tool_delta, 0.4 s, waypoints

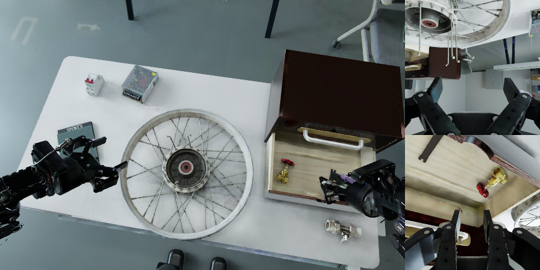R 348 775 178, -21 84 51, -93 -1 -37, 31. L -224 704 233, 62 53 58, -69 1 73, 87. Camera 950, 0 93 37, 100 0 0

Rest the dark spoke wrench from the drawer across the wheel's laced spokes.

R531421508523521543501 L500500500500500500501
